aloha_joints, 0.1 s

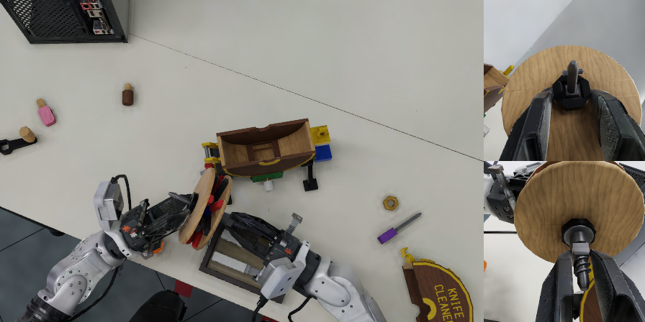R joints -36 -48 51 -2 20 -38 20, 244 27 167, 16 98 12, 77 -20 60, 12. L joints 15 33 0 -27 -80 9 -42, 235 102 184, 62 -65 44, -72 -26 64, 31. Camera 105 -38 942, 28 11 -95, 37 -93 0
[0.260, 0.584, 0.002, -0.467, -1.404, 0.163, -0.732, 0.37, -0.626, -0.837, 0.882, -0.042, 0.354, -0.671, 0.354, 0.15]

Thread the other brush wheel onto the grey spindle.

[0.259, 0.585, 0.000, -0.464, -1.402, 0.167, -0.738, 0.53, -0.626, -0.837, 0.881, -0.042, 0.355, -0.672, 0.357, 0.00]
